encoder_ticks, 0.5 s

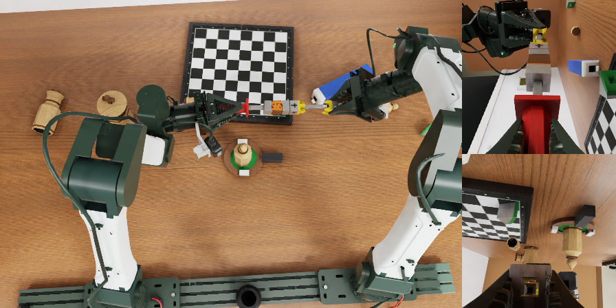R joints -12 118 90 -72 -44 73, 373 -207 125, 4 71 -71, -100 0 -6, 24. L joints -12 124 50 71 71 97, 378 6 131, 12 -99 -2, 7 2 -100, 20. Camera 8 26 895, 33 0 -94, -5 -100 -1
1911,3389,3073,1234,1542,2879,24,1908,3463,2612,2859,2859,3150,20

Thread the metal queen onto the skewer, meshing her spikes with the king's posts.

1931,3373,3052,1264,1535,2908,0,1908,3463,2614,2858,2862,3148,0
